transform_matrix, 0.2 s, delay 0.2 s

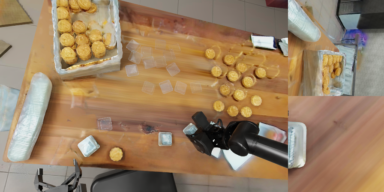R 330 -381 24, 20 6 -98, 32 -95 0, 77. L 463 227 232, 96 -15 -25, -15 -99 2, 105. Camera 481 37 948, 12 -25 -96, -37 -91 19
right matrix: 0.927 0.315 0.203 0.330 0.309 -0.949 0.063 -0.381 0.212 0.004 -0.977 0.024; gripper: 0.077
left matrix: 0.249 -0.147 0.957 0.463 -0.019 -0.989 -0.146 0.227 0.968 0.018 -0.250 0.232; gripper: 0.105

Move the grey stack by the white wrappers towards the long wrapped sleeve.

right matrix: 0.930 0.310 0.196 0.330 0.304 -0.951 0.061 -0.380 0.206 0.003 -0.979 0.012; gripper: 0.069
